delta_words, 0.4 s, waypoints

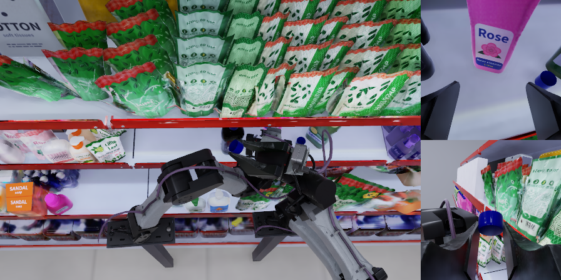R 63 778 336, -79 -58 21, 34 -12 93, 30. L 196 1100 507, 24 19 95, 97 -10 -22, 86. Camera 1178, 0 91 42, 100 0 0

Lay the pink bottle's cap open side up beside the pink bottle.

R right 5 up 5 near 2 tipaway 2 cw 1 tipleft 2 close 30 L left 25 up 13 near 59 tipnear 6 cw 6 tipright 8 open 1
